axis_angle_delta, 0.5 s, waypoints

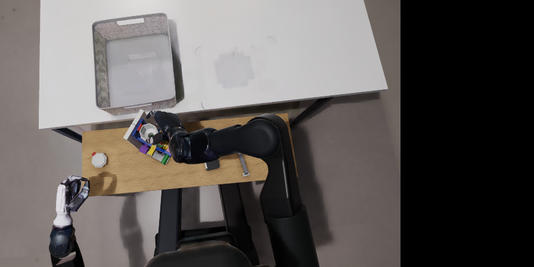R 449 109 175, 7 89 -45, 99 -12 -9, 69, tips -56 75 163, -58 158 173, -48 91 112, -66 101 104, -85 106 97. L 321 307 184, 41 -91 7, 84 41 35, 0, tips -4 104 160, -6 136 166, 13 109 112, 26 107 111, 47 108 113. Camera 208 -24 1061, 22 -3 -97, -16 -99 -1

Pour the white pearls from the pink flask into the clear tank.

right position: -0.2 -0.1 -0.1; rotation: 0.30 0.56 0.77 0.8; gripper: 7.6; thumb: 0.0 0.1 0.0; index: 0.0 0.0 0.0; middle: 0.0 0.0 0.0
left position: 0.0 0.0 0.0; rotation: 0.44 -0.86 0.26 0.1; gripper: 0.0; thumb: 0.0 -0.1 0.0; index: 0.0 -0.1 0.0; middle: 0.0 0.0 0.0
